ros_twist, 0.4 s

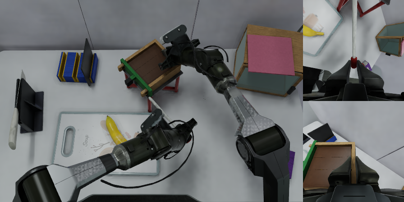R 547 -25 191, 57 47 -67, 64 -77 0, 10. L 264 -74 165, 31 -39 -87, 55 -67 50, 17. Camera 5 4 999, 41 2 -91, 2 -100 -2

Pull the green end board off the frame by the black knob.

right_twist: {linear: {x: 0.000, y: 0.000, z: 0.000}, angular: {x: 0.00, y: 0.00, z: 0.00}}
right_gripper: {position: 0.000}
left_twist: {linear: {x: -0.050, y: -0.017, z: -0.061}, angular: {x: 0.34, y: 0.03, z: -0.47}}
left_gripper: {position: 0.000}
